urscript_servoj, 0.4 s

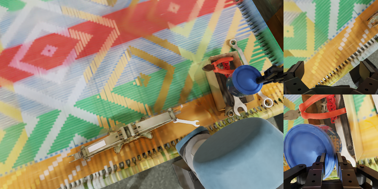R joints -256 -97 118 -88 -75 -55, 269 -555 194, 15 43 -89, -36 -81 -46, 15. L joints -203 -117 116 -89 -91 19, 326 302 305, -1 -1 -100, -67 -74 2, 85. Camera 211 -94 888, 23 -9 -97, -37 -93 0
servoj([-4.4612, -1.6911, 2.0537, -1.5300, -1.3133, -0.9635]) # right
rq_move(209) # right
servoj([-3.5472, -2.0349, 2.0279, -1.5544, -1.5876, 0.3281]) # left
rq_move(0) # left

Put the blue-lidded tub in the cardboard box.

servoj([-4.4602, -1.6819, 2.0720, -1.5534, -1.3132, -0.9637]) # right
rq_move(255) # right
